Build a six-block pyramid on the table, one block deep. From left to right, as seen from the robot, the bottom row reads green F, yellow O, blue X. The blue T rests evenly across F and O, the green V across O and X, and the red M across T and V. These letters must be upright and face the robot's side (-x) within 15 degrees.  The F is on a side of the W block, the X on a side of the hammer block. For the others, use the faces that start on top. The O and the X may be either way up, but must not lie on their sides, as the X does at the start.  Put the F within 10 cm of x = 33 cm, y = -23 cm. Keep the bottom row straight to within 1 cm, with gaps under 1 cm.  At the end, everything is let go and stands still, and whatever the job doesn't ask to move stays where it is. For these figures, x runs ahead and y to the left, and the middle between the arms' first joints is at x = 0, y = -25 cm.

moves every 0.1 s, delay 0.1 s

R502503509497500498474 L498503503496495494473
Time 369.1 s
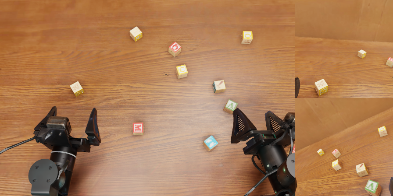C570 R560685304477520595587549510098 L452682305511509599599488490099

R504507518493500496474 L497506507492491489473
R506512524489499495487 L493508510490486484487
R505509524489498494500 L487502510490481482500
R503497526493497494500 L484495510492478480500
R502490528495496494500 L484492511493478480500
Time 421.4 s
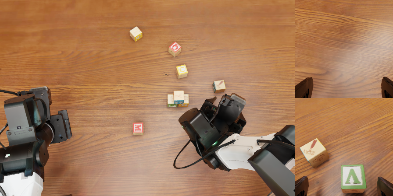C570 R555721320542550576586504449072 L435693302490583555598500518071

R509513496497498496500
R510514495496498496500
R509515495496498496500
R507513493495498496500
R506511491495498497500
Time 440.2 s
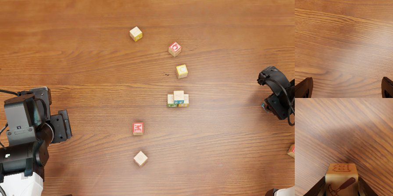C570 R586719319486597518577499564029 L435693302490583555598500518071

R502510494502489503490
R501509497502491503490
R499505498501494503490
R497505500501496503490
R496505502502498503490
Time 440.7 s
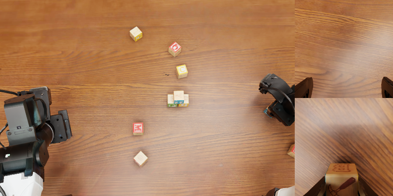C570 R588723316484597516570500571029 L435693302490583555598500518071

R495507501502499503490
R495507500501499503490
R495507500501499503490
R495504501501500503490
R495502500501500503490
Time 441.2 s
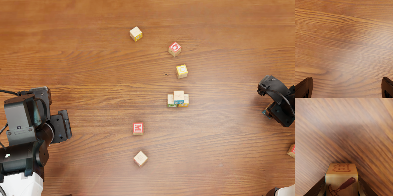C570 R588726317484597517570499572029 L435693302490583555598500518071

R495502499
R495502499
R496502498
R496502498
R496502498
R496502498
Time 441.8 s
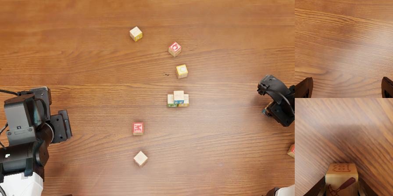C570 R588726317483597518570499571029 L435693302490583555598500518071

R496502498
R496502498
R496502498
R497502498
R497502498
R497502498
R497502498499499502540
R497502498499499502540
R498499500500500501527
R501495504502500499505
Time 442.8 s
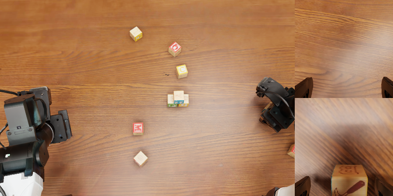C570 R586728316481597516570502572070 L435693302490583555598500518071

R502495504
R502495504
R502495504
R502495504
R502488503
R503482502
R503475503500500497500
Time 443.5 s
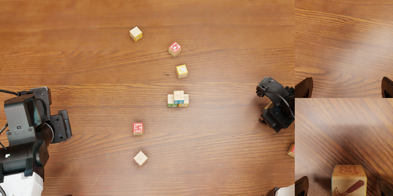C570 R586726315481597516570502572072 L435693302490583555598500518071

R503471506499499495500
R504473511495499490500
R503476513491499485500
R501482515488500481500
R503488514486502479500
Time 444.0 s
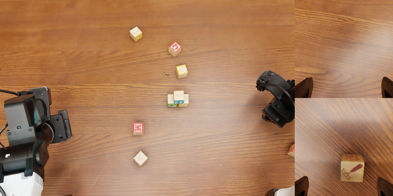C570 R585715317490599506567502574072 L435693302490583555598500518071

R503494513485503478500
R504494513485504478500
R506496512491504483500
R508500510496504488500
R508501505499503492500
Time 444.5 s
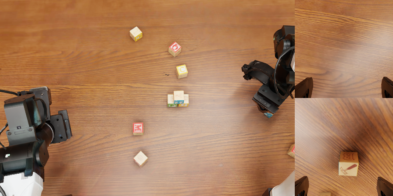C570 R583713320508599490568502573072 L435693302490583555598500518071

R505501504499502495500
R503502503499501496500
R502502503499500497500
R502502503
R501501502
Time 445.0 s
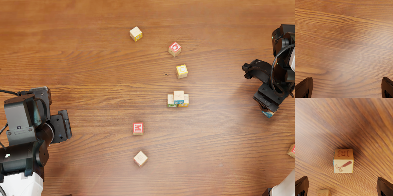C570 R585713320512599489569500572072 L435693302490583555598500518071

hold
hold
hold
hold
R502508497494501494500
R503517494488502488500
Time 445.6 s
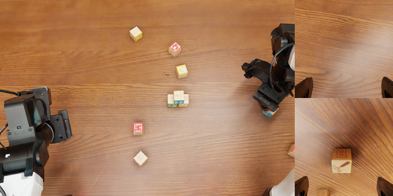C570 R585713320514598487569500572072 L435693302490583555598500518071

R505523494486502486500
R507521494489502486500
R509515497493503488500
R507507499496502491500
R506506499498502494500
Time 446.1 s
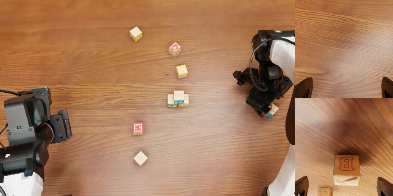C570 R585722318527592470571502571072 L435693302490583555598500518071

R505506499500501497500
R505508498
R505510498
R505512494
R505513491
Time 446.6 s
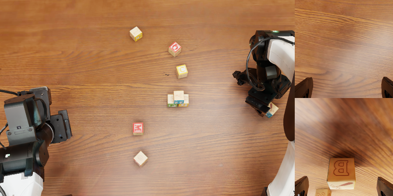C570 R586723319529591472571499571072 L435693302490583555598500518071

R505511490
R504508490497501500500
R504507490
R503506491
R503506491
R503506491
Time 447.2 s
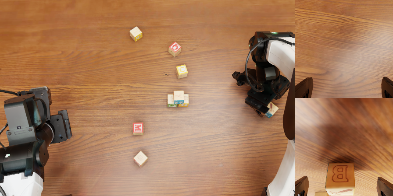C570 R586725318529591471571500571072 L435693302490583555598500518071

R503505493
R503503495
R502502498
R501501499
hold
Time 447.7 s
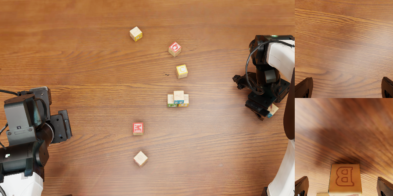C570 R587726317529591469571501570072 L435693302490583555598500518071

hold
R501500500500499500460
R501500500500499500460
R500500499500500500466
R500499500500500500484
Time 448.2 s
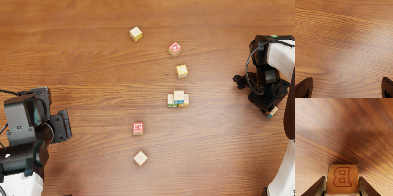C570 R587726317529591469571501570030 L435693302490583555598500518071

R500499500500500500488
R500500500500500500488
R500500500500500500488
R500491500 L509503497499498499500
R500483500 L518506494497496498500
R495477503503497505490 L522508491495493497500
R491473509508494511490 L520508489495489497500
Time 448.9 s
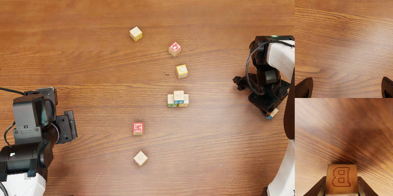C570 R587724315529590467570503571029 L442694300492585552599499517071

R485469513512492517490 L518508489496486498500
R480470512512490521490 L517508490496485498500
R476475509511489524490 L516508490496484498500
R473480507510488525490 L515507490496484498500
R471481507511488525490 L516505492497484498500
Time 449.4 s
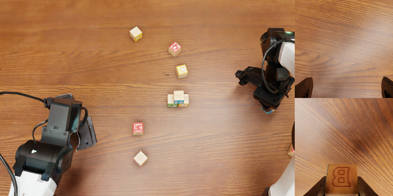C570 R583717318512597479562509578029 L451698295490589544597498525071

R469480508511487526490 L517503494498484498500
R468480508511487526490 L519501495499484497500
R468480508512487526490 L519501495500484497500
R467481508512488526490 L519501495499484497500
R466480508513488527490 L520500496499484497500
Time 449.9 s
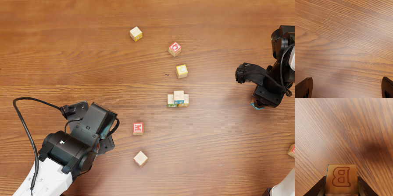C570 R573713320484598490545516588029 L461702290487593534593500537071

R466481509513488527490 L521501496499484497500
R465480508513487527490 L522502495499485497500
R465480509513487527490 L522503494499485497500
R465480509513488527490 L522503494499486497500
R465482509513488527490 L522504494498486497500
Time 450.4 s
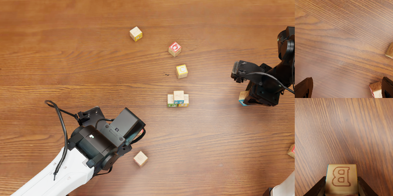C570 R564711322460592496528516594029 L470704287485595528588500548071

R465484508513488527490 L523504493498486497500
R465487507512488527490 L524505492497487496500
R465490506511488528490 L525506491496487496500
R465494506510488528490 L525506491496487496500
R464495506510488528490 L526507490496488496500
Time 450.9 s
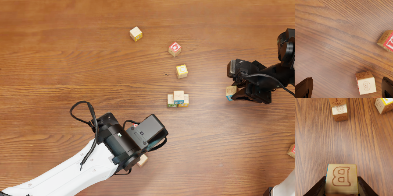C570 R554709325437577499510509599029 L479707284484596521581500559071

R469499505509490525490 L524507490496488496500
R475501504508492521490 L521506491496489496500
R481502503507494516490 L518505493496491497500
R485498502505497512490 L513503496498493497500
R489497501503498509490 L512503497498494498500
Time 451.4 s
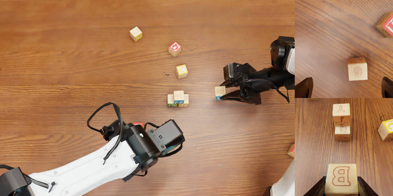C570 R548713326423564498499502600029 L486710280485598514575502567071

R491498501502499507490 L511502497498495498500
R492500501501500506490 L513503497498496498500
R492501501500500506490 L512503497499496498500
R492502500500500505490 L512503497499496498500
R493502501500500505490 L512503497499496498500
